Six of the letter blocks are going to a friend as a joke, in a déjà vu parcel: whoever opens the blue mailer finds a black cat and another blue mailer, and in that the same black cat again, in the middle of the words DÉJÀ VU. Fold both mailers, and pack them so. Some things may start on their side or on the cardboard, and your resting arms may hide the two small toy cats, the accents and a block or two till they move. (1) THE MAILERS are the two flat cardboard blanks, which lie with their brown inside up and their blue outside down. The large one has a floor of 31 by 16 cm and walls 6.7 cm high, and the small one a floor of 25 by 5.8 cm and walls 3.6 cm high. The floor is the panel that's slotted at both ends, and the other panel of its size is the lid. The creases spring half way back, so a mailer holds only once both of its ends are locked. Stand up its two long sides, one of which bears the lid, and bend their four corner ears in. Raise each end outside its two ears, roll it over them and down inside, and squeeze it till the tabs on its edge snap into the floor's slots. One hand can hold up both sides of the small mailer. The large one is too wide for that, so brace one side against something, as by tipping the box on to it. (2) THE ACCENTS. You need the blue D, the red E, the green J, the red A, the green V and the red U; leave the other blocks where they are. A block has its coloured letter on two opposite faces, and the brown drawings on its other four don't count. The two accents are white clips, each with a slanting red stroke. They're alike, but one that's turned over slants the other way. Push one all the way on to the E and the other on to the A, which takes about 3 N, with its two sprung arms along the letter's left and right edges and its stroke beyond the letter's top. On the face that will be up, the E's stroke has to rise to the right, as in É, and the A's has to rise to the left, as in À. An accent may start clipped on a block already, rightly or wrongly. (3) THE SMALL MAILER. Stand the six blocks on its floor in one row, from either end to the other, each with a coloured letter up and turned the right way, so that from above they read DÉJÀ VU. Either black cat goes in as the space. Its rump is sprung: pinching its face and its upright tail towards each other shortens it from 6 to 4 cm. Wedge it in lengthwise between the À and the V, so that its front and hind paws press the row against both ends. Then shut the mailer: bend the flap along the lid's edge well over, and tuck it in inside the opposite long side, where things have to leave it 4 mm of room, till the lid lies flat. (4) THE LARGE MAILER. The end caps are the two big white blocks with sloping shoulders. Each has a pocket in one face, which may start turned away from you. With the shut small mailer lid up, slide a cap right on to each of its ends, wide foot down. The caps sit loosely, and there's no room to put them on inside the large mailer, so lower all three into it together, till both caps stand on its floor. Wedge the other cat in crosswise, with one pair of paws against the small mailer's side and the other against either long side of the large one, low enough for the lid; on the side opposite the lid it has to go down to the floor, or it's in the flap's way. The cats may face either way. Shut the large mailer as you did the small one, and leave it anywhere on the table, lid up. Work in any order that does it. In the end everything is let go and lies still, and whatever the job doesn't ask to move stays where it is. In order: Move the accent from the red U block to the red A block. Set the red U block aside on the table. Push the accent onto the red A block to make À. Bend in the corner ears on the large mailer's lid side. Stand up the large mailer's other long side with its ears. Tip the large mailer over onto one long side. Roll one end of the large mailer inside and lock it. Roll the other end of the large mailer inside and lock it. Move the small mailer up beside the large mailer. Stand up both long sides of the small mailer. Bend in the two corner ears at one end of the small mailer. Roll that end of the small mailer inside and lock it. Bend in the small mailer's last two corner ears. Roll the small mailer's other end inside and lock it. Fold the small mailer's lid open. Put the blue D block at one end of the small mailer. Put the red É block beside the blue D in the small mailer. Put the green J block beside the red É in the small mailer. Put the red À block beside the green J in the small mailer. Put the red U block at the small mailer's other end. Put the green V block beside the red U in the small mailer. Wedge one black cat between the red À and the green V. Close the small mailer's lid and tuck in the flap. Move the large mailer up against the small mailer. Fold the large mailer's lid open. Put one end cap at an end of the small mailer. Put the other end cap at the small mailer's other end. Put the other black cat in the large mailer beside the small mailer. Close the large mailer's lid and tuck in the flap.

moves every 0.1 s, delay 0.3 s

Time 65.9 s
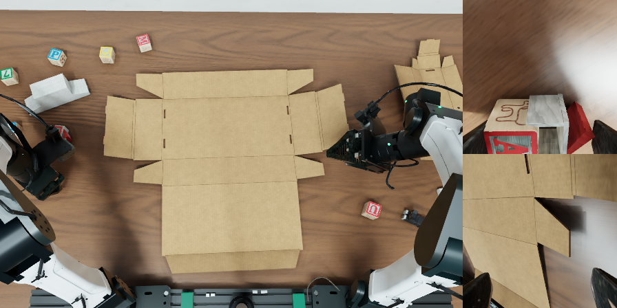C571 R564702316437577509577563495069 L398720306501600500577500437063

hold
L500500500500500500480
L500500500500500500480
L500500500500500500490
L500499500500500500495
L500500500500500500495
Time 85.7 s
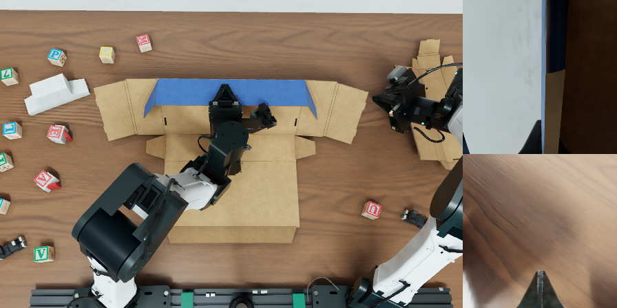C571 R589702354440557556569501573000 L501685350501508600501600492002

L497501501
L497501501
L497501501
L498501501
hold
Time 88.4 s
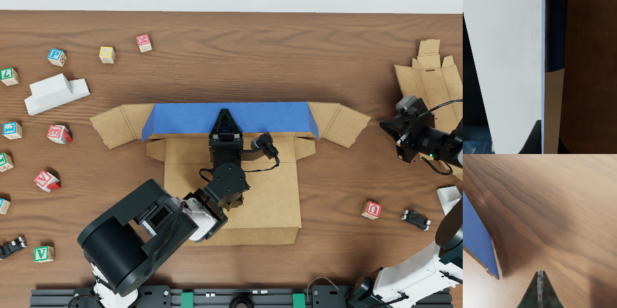C571 R591702336442557558571501570000 L500684336498502600500600498002

R496496498 L501501495
R497497499 L500500498
R498497499
R499498499
R499498499
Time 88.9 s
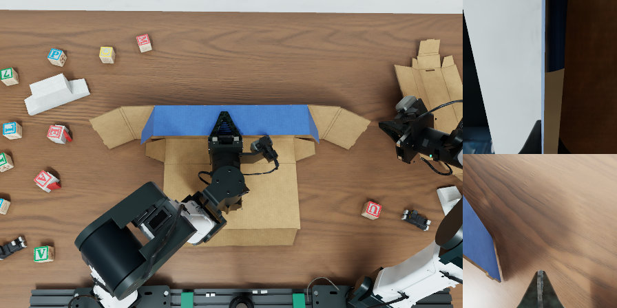C571 R590701336440556558570501571000 L500684335499503600500600497002

hold
hold
hold
hold
hold
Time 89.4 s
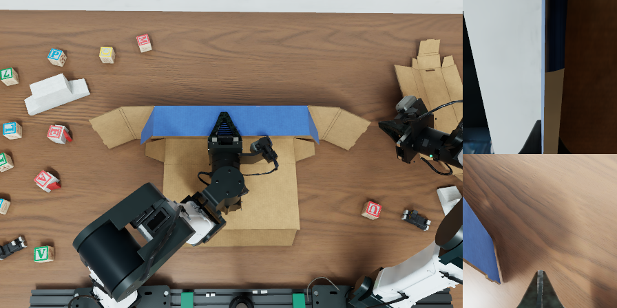C571 R590701336440555558570501571000 L500684335499503600500600497002

hold
hold
hold
hold
hold
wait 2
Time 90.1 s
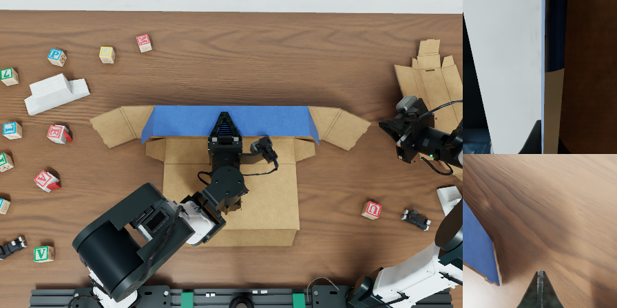C571 R590701336440555558570501571000 L500684335500503600500600497002

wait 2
R491500498499500500500 L500499497
R482500497497500501500 L499498495
R479500502497501501500 L499498496
R478501508497502501500 L499499496
R488502508498502500500 L499499497
R498502505500502499500 L499499497
R489503502498503500500 L499499497
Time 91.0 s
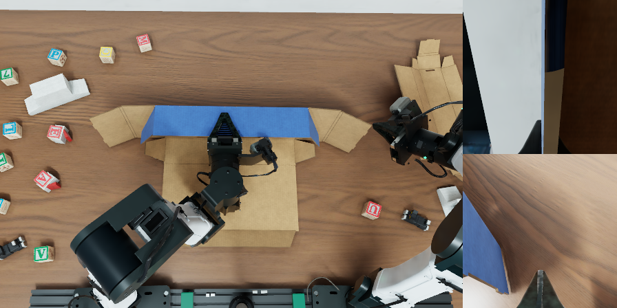C571 R584700335439555558569501572000 L500684334501503600500600497002

R473506499494504501500 L499499497
R467504493494503501500 L499499498
R470502490497502500500 L499499499
R479501481500501499500
R481500473501500498500
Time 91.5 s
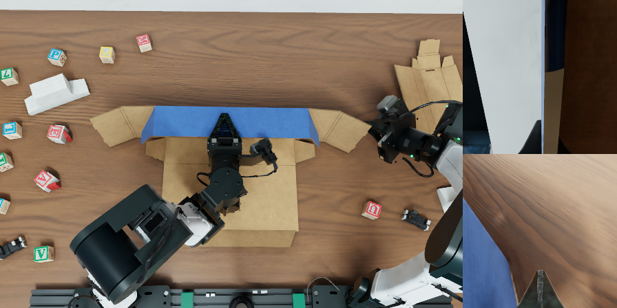C571 R576700335439555557570503572000 L500684334501503600500600497002

R477502471499500499500
R472503475497500500500
R466504481496501500540
R464506486495502500540
R463506490494503500539
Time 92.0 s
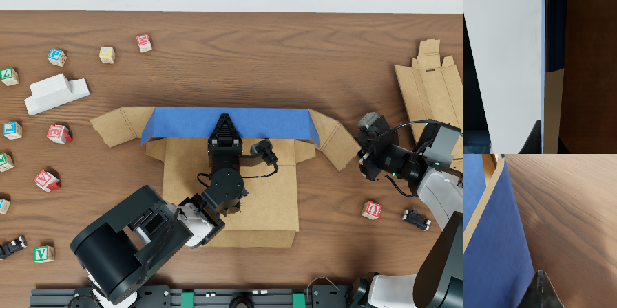C571 R566700324439555557569501573000 L500684333501503600500600497002

R461507491494503501517
R465506494495503501508
R469505498496504501500
R474503502497504500500
R477502503498504500500
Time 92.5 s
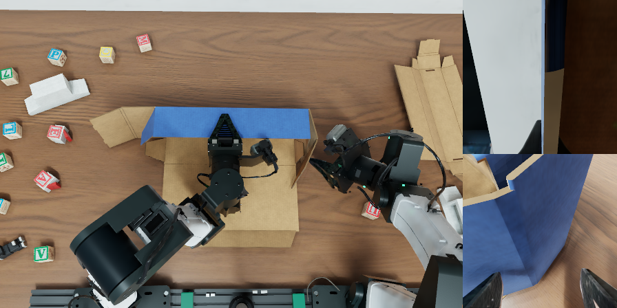C571 R551700319438556555566501575054 L500684333501503600500600497002

R486500504500503500500
R494499505501502500500
R499503506498512500500
R503506509495524499500
R505505511496532500500 L502499500
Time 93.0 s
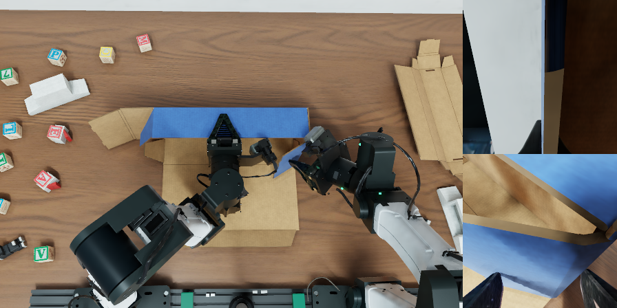C571 R541700318438556555567501574055 L500684333500503600500600497002

R506503512497536501500 L502499500
R508504514498537501494 L502499500
R511504515499537501494 L502499500
R511499520501537501500 L502499500
R510494524503536501500 L503499500
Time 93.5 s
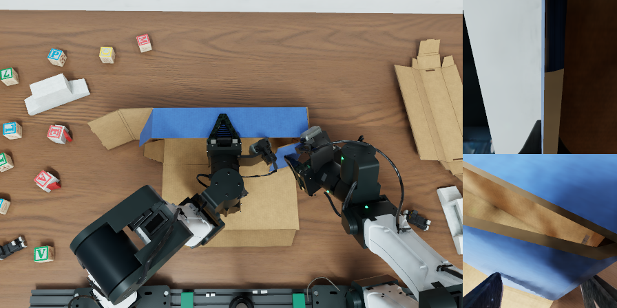C571 R540700320457557570585500552053 L499684333499503600500600497002

R511493526504536501486 L502499500
R512489528506537501486 L502499500
R508488525506532501493 L502499500
R504487522505526502500 L503499500
R503490514504516501500 L503499500
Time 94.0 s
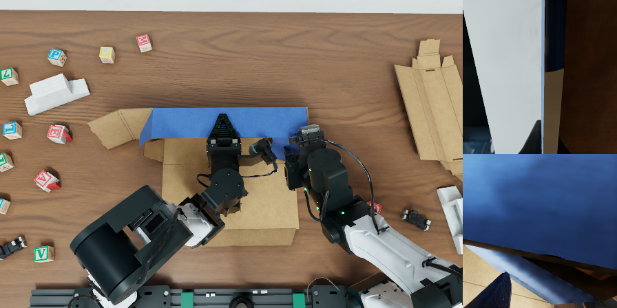C571 R541702324485558580598499519037 L499684333499503600500600497002

R503493508503508500500 L502499500
R508494507503505500483
R513494507503504499483
R512494506503503500478
R510494505503502500485
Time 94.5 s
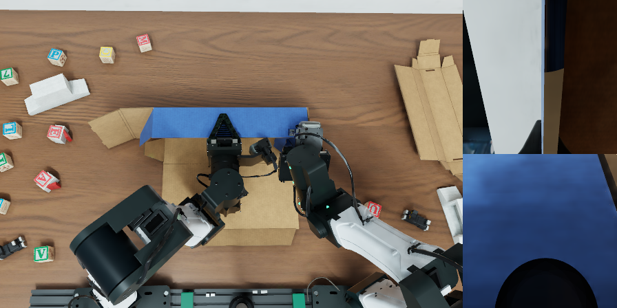C571 R542702326498558581600499503029 L500684333500503600500600497002

R505493506503501500487
R502493507503501499489
R501493507503501499490
R501493507503501499491
R502493507504501499491
